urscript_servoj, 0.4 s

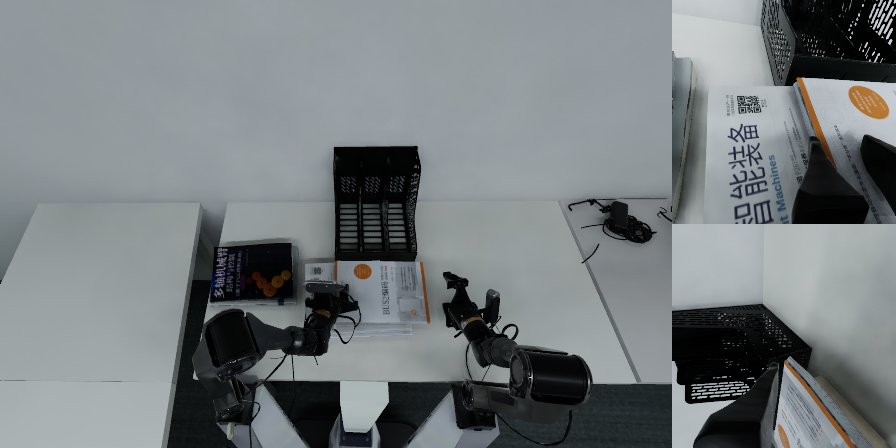R joints -4 80 -3 -20 -44 95, 272 -262 84, 85 18 -50, -49 -10 -87, 99. L joints -63 101 -32 -61 -44 9, 279 40 83, 83 -24 -51, -15 -96 22, 35. Camera -123 16 1021, 55 3 -83, 2 -100 -3
servoj([-0.0623, 1.3947, -0.0441, -0.3518, -0.7738, 1.6652]) # right
rq_move(1) # right
servoj([-1.0919, 1.7587, -0.5567, -1.0618, -0.7724, 0.1533]) # left
rq_move(165) # left

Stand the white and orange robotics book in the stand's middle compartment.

servoj([-1.0944, 1.7549, -0.5583, -1.0379, -0.7549, 0.1507]) # left
rq_move(164) # left
